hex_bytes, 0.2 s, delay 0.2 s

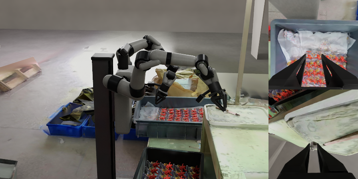R 436 619 1421, 36 82 -45, 47 25 85, 21. L 147 786 1926, -44 90 3, 6 0 100, 46. Base. Camera 963, 0 34 94, 100 0 0

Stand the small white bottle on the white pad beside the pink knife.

80D7FA837803803807C9E8008008008008008007D3800800800
